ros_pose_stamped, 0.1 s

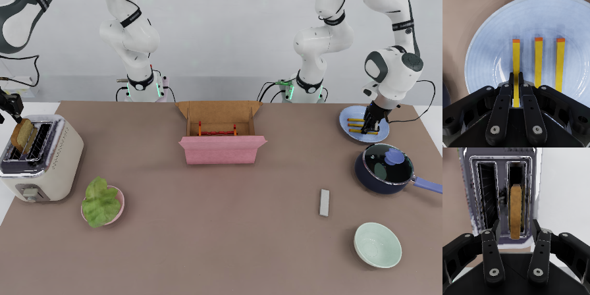R 501 -655 261, 1 -3 -100, 4 -100 3, 48. L 330 566 20, 0 0 -100, -99 16 0, 9. Camera 1052 -32 900, -58 1 -81, 0 100 2
right_pose: {position: {x: 0.5013, y: -0.6548, z: 0.2613}, orientation: {x: 1.000, y: 0.021, z: 0.004, w: 0.013}}
right_gripper: {position: 0.0481}
left_pose: {position: {x: 0.3305, y: 0.5660, z: 0.0199}, orientation: {x: 0.649, y: -0.761, z: -0.001, w: 0.001}}
left_gripper: {position: 0.0090}

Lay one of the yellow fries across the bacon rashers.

right_pose: {position: {x: 0.5005, y: -0.6542, z: 0.2622}, orientation: {x: 1.000, y: 0.022, z: 0.005, w: 0.013}}
left_pose: {position: {x: 0.3297, y: 0.5651, z: 0.0350}, orientation: {x: 0.649, y: -0.761, z: -0.001, w: 0.001}}
left_gripper: {position: 0.0000}
